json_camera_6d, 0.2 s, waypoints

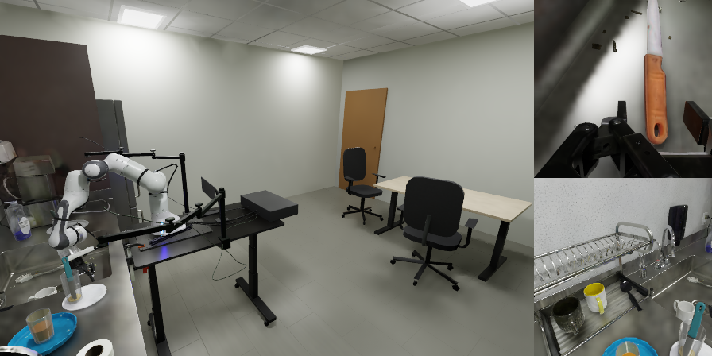R -1023 602 1409, 53 85 -4, -44 24 -87, 56. Camera 984, 0 -97 -26
{"arm": {"position": [-1.023, 0.602, 1.409], "rotation": [0.727, -0.476, -0.495, -0.437, 0.237, -0.868], "gripper": 0.056}}

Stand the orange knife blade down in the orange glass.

{"arm": {"position": [-1.017, 0.624, 1.406], "rotation": [0.730, -0.471, -0.496, -0.437, 0.235, -0.868], "gripper": 0.047}}
